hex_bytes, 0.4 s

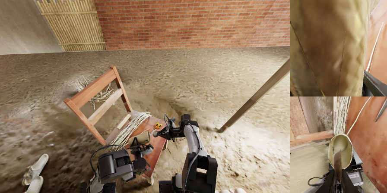R 77 707 322, -84 51 17, 48 86 -19, 9. L -67 795 312, -11 5 99, 46 89 1, 60. Camera 881, -2 74 68, 100 2 0

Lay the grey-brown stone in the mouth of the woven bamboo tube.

7B27F79CE7B86277F3F6680080080080080080069D
